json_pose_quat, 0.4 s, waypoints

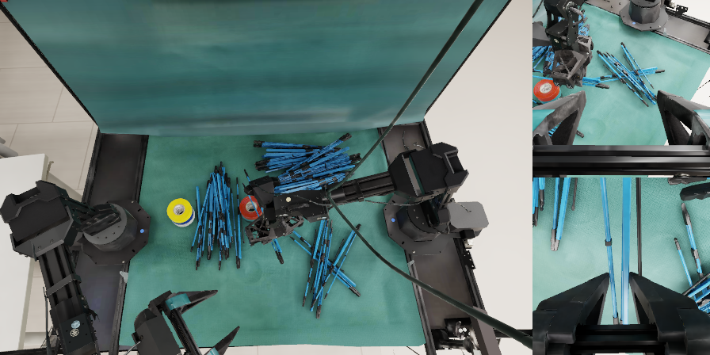R -55 -5 118, -4 10 -99, 35 -93 -10, 15. L -258 96 365, 49 -76 -43, -84 -55 1, 70. Camera -287 19 980, 43 -2 -90, -4 -100 0
{"right": {"position": [-0.055, -0.005, 0.118], "rotation": [0.051, -0.982, -0.181, 0.011], "gripper": 0.015}, "left": {"position": [-0.258, 0.096, 0.365], "rotation": [0.258, 0.746, -0.401, 0.465], "gripper": 0.070}}

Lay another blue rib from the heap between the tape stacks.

{"right": {"position": [-0.033, 0.054, 0.118], "rotation": [0.051, -0.994, -0.100, 0.001], "gripper": 0.000}, "left": {"position": [-0.259, 0.095, 0.365]}}
